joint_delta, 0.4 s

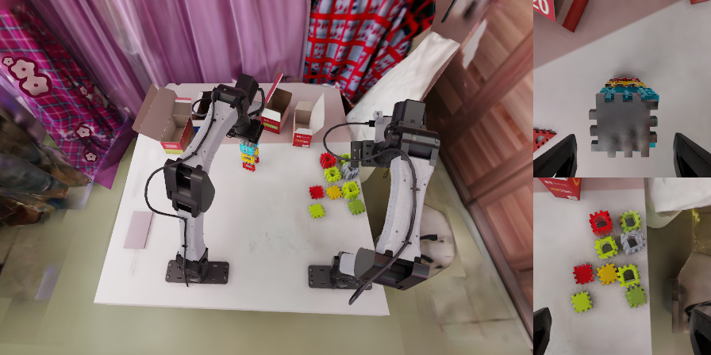R joints -12 78 98 -84 -5 -11, 278 -272 294, 44 1 -90, 2 -100 0, 98. L joints -19 115 118 -79 1 0, 407 87 193, 23 -9 -97, -33 -94 1, 69. Camera -140 3 944, 47 1 -88, 4 -100 0

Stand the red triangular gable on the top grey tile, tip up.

R500500500500500500501 L535450454454495462501
